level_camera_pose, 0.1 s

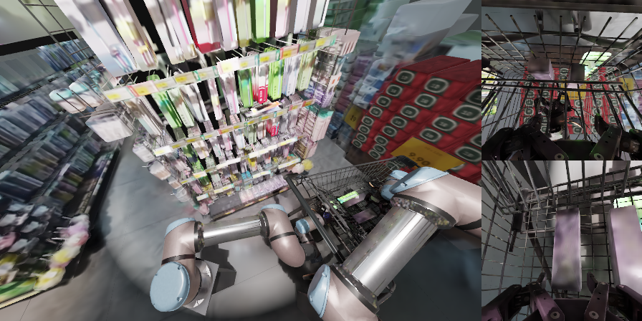R 750 1014 310, -7 96 -28, -31 25 92, 71. L 534 953 305, 94 8 32, -32 0 95, 88. Camera 1564, -10 77 63, 99 13 0
R688754327493596472469525592071 L634738326594508532468500595088

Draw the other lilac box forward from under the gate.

R688747330494596472469524592073 L629742324594508532468500595088
